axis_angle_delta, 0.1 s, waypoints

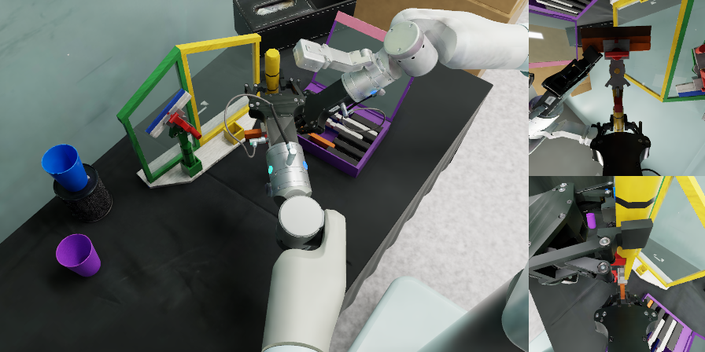R 508 -23 153, 52 55 -66, 73 -68 0, 10. L 531 7 287, 73 -68 9, 68 73 0, 22. Camera 213 419 840, 33 -40 -86, -78 -63 0

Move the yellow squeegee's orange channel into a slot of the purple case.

right position: -0.5 -0.6 0.1; rotation: -0.70 -0.12 -0.70 0.1; gripper: 0.6
left position: 0.0 0.0 0.1; rotation: 0.71 0.29 0.64 0.4; gripper: 0.0
